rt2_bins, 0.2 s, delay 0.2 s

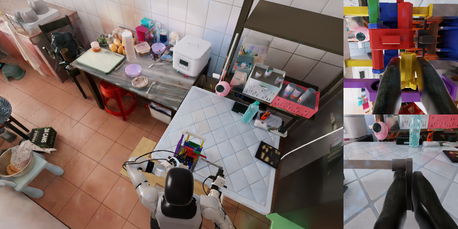R 229 -256 107, 93 -37 -3, -38 -93 -3, 7. L 286 -23 150, 61 -58 -54, -51 23 -83, 17. Camera -139 36 1199, 57 3 -82, 8 -100 2

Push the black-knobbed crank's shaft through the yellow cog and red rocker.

0 128 128 128 128 128 128 255 129 128 128 128 127 128 255
